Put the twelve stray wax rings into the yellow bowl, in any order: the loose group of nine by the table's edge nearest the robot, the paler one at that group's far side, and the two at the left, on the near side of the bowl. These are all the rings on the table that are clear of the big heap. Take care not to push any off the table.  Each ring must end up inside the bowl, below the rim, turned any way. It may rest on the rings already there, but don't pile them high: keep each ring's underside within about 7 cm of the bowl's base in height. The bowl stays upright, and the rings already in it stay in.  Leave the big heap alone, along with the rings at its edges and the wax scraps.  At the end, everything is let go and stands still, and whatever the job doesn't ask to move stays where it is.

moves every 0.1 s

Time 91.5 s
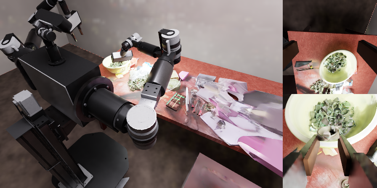C545 R453681523474577558593505535023e535606423 L379641548509598519539479590074e304610556

R467518547507495500490e463547519
R472521537505497500490e464542514
R478523528504498499490e468536509
R484521519502498499490e474528506
R488516513501499500490e480520503
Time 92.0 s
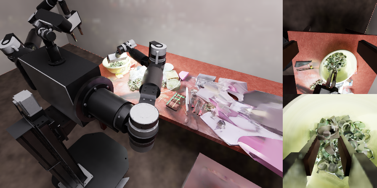C545 R442691540472572563591501541023e519625430 L379641548509598519539479590074e304610556

R493510507e489511502
R497504502e495504501
hold
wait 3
R500505500500500499490
R500509500
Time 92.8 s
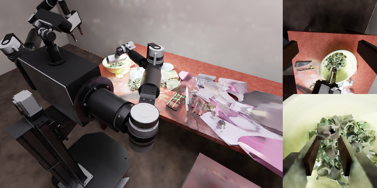C545 R440694541472572563591500541023e516628430 L379641548509598519539479590074e304610556

R499510500
R499511500501499500490
R500510500e501514499
R500509499e500514499
R499505499499500500514
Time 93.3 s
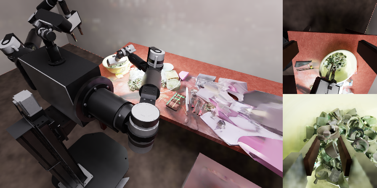C545 R440699541472572564591499541026e516633429 L379641548509598519539479590074e304610556

R500501500499500500512
R500499500500500500506
hold
hold
hold
R503484494
